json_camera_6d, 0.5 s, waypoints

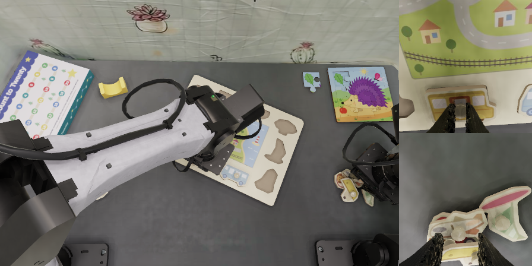R 342 98 598, -2 28 96, 66 73 -20, 32. L 6 53 613, -2 30 95, 85 50 -14, 11. Camera 627, 1 -29 -96
{"right": {"position": [0.342, 0.098, 0.598], "rotation": [0.755, -0.624, 0.199, 0.655, 0.728, -0.202], "gripper": 0.032}, "left": {"position": [0.006, 0.053, 0.613], "rotation": [0.520, -0.812, 0.265, 0.854, 0.502, -0.138], "gripper": 0.011}}

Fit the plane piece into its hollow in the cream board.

{"right": {"position": [0.341, 0.099, 0.604], "rotation": [0.761, -0.617, 0.199, 0.649, 0.733, -0.206], "gripper": 0.032}, "left": {"position": [0.006, 0.053, 0.613], "rotation": [0.520, -0.812, 0.265, 0.854, 0.502, -0.138], "gripper": 0.022}}
